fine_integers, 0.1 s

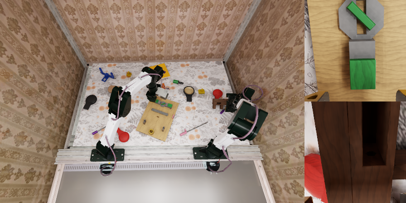R 322 -476 51, 56 -4 -82, -82 5 -57, 66. L 360 9 73, -8 -17 -98, -92 39 1, 48. Camera -169 16 958, 49 2 -87, -1 -100 -3
32205,-47583,5132,-18247,19480,-6113,6553,36029,880,7338,16423,-24871,1465,4841

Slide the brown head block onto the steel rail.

32609,-47588,4269,-18245,19581,-6083,6632,36028,879,7338,16414,-24871,1470,4938
